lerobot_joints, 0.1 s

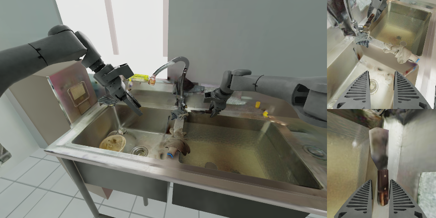R joints 39 -35 -98 -56 8 -23 50, 805 -295 8, 50 -3 -86, 86 -4 51, 48. L joints -38 56 72 -89 -30 49 -77, 599 148 151, 14 -53 -84, -97 -25 0, 68. Base. Camera 45 27 475, 86 0 -50, 1 -100 1
{"right_j1.pos": 38.6, "right_j2.pos": -35.4, "right_j3.pos": -98.5, "right_j4.pos": -56.4, "right_j5.pos": 7.8, "right_j6.pos": -23.5, "right_j7.pos": 50.5, "right_grip.pos": 40, "left_j1.pos": -37.8, "left_j2.pos": 55.8, "left_j3.pos": 71.8, "left_j4.pos": -89.4, "left_j5.pos": -30.3, "left_j6.pos": 48.5, "left_j7.pos": -76.7, "left_grip.pos": 57, "forward.pos": 0.0, "left.pos": 0.0, "turn_left.pos": 0.0}

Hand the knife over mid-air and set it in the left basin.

{"right_j1.pos": 39.4, "right_j2.pos": -38.2, "right_j3.pos": -98.7, "right_j4.pos": -62.1, "right_j5.pos": 7.8, "right_j6.pos": -26.5, "right_j7.pos": 50.4, "right_grip.pos": 8, "left_j1.pos": -37.8, "left_j2.pos": 55.8, "left_j3.pos": 71.8, "left_j4.pos": -89.4, "left_j5.pos": -30.3, "left_j6.pos": 48.5, "left_j7.pos": -76.7, "left_grip.pos": 57, "forward.pos": 0.0, "left.pos": 0.1, "turn_left.pos": 0.0}
